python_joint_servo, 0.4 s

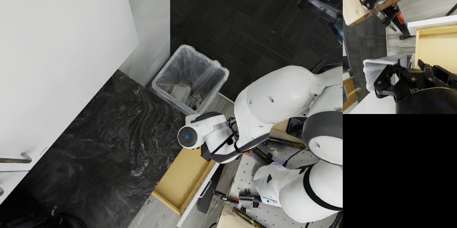R joints -46 24 33 -148 -62 145 58, 337 -88 23, -22 -27 -94, 22 92 -31, 64. Camera 426 112 998, 10 -24 -97, -92 -40 1
arm.servo_j([-0.801, 0.424, 0.567, -2.584, -1.076, 2.523, 1.012])
arm.gripper.move(0.064)

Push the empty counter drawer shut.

arm.servo_j([-0.731, 0.439, 0.602, -2.649, -1.068, 2.619, 1.118])
